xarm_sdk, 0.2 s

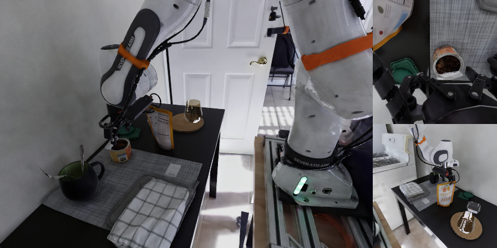R 631 10 93, 17 0 -99, 1 100 0, 88. Camera 183 508 534, 28 -80 -54, -95 -31 -4
arm.set_servo_cartesian([631.1, 9.8, 92.9, 179.9, 9.5, 179.2])
arm.set_gripper_position(849)

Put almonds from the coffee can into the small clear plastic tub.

arm.set_servo_cartesian([617.2, 12.8, 92.7, 179.9, 9.6, 177.6])
arm.set_gripper_position(466)
